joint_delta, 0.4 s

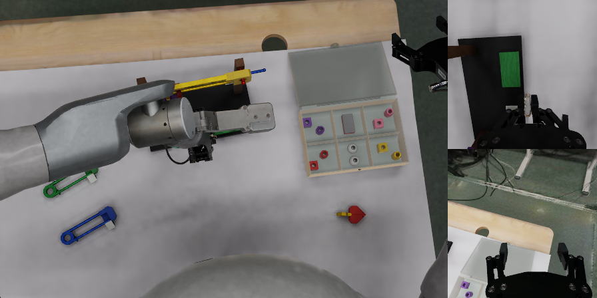R joints -1 9 25 -117 -26 51 62, 468 -326 246, 80 24 -55, 29 -96 0, 69. L joints -75 28 107 -98 -52 53 -15, 363 18 94, 10 -25 -96, -99 -7 -9, 9. Camera 133 11 1190, 19 -2 -98, -8 -100 0

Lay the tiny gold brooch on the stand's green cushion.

L477407534585456512494491
